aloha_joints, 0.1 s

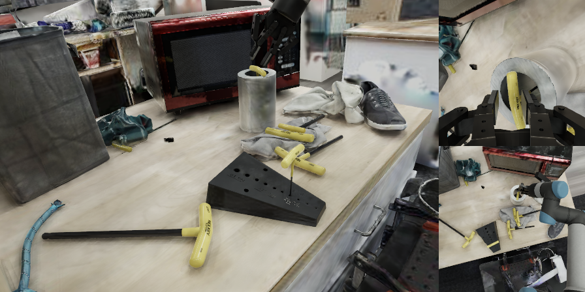R joints -207 -66 93 -121 -56 11, 689 -48 194, 30 47 -83, -50 -66 -56, 26. Camera 194 575 369, 65 -59 -48, -70 -71 -8
[-3.615, -1.154, 1.623, -2.104, -0.978, 0.186, 0.31]

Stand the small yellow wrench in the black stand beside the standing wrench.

[-3.563, -1.163, 1.578, -2.068, -1.114, 0.224, 0.31]
